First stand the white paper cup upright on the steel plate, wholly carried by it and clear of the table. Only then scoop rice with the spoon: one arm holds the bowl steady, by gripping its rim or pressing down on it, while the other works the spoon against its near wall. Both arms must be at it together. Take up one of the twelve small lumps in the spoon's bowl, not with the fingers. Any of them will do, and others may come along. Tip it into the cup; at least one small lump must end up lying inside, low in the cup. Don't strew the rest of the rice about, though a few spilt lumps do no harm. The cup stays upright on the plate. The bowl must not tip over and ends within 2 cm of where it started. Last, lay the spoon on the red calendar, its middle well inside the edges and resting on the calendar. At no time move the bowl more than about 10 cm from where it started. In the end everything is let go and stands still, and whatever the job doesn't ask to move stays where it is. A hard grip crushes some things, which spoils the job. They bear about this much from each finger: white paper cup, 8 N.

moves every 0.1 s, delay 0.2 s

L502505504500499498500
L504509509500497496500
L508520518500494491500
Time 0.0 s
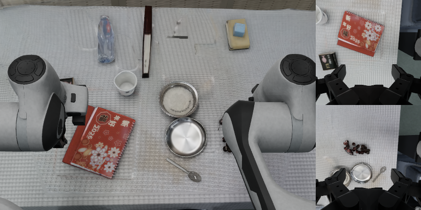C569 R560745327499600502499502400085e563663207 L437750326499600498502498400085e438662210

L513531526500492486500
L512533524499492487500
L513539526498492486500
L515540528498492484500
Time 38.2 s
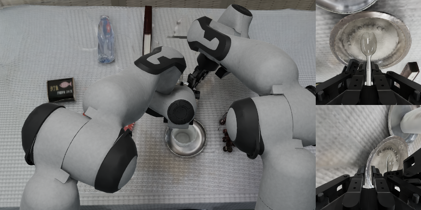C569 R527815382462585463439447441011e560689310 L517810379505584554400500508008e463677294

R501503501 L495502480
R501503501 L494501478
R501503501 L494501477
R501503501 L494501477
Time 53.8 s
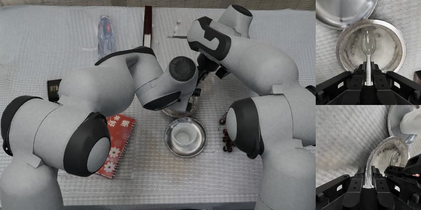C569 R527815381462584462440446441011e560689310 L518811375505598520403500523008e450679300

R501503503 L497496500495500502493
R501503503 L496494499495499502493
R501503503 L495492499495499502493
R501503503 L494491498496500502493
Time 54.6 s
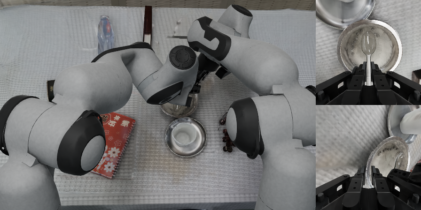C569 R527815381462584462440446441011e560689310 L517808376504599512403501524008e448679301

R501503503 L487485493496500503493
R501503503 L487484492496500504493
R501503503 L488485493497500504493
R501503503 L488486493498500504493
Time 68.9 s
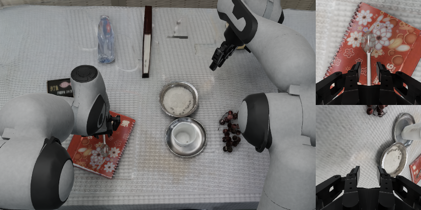C569 R547800396462584462440447441033e567693312 L454814340503598480401500488030e436663279

L499470500
L499459499
L500450497
L501452495
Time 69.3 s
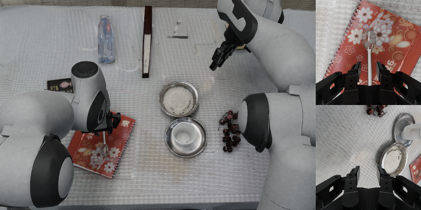C569 R547800396462584462440447441033e567693312 L454813341503598479401500488030e436663279

L501458493
L502471491
L503482490
L503490489
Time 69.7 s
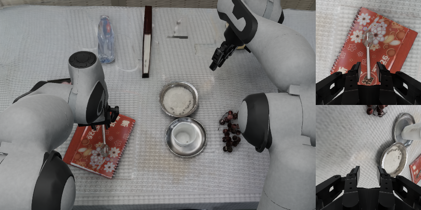C569 R547800396462584462440447441033e567693312 L453802343501598479401499489030e438660272

L504494489
L504494489
L502494490
L500494493
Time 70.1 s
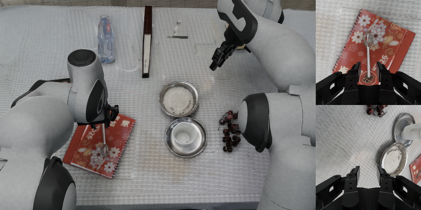C569 R547800396462584462440447441033e567693312 L453800343502598479401500489030e439659269

L499494496
L499496498
hold
hold
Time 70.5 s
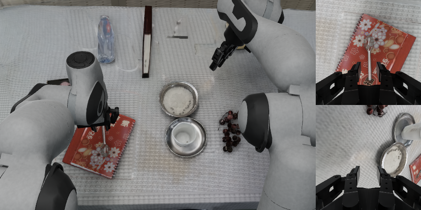C569 R547800396462584462440447441033e567693312 L454799340503598479401500489030e440658267

L501502501
L501502501
L501502502
L501502502
L501502502
L501502502
L501502502
L501502502
L501502502
L501502502
L501502502
L501502502
L501502502
L501501502
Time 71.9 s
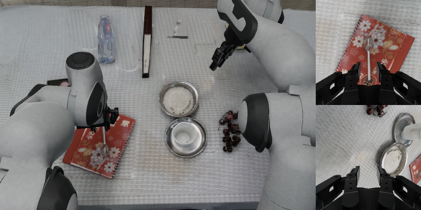C569 R547800396462584462440447441033e567693312 L453798340502598479401500489030e440658266

L500500502
hold
hold
hold
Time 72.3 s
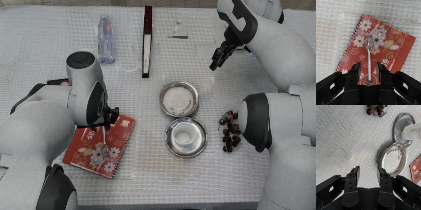C569 R547800396462584462440447441033e567693312 L454799340503598478401500489030e440658266

hold
hold
hold
hold
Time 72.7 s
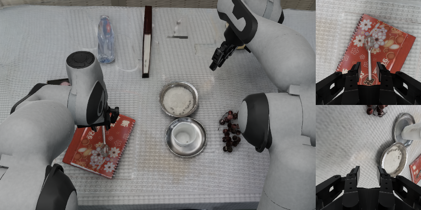C569 R547800396462584462440447441033e567693312 L454799341503598479401500489030e440658266

hold
hold
hold
hold
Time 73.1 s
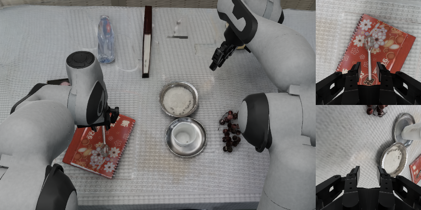C569 R547800396462584462440446441033e567693312 L454799341503598479401500488030e440658266

hold
hold
hold
hold
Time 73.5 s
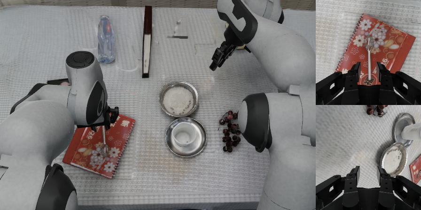C569 R547800396462584462440446441033e567693312 L454799341503598479401500488030e440658266

done
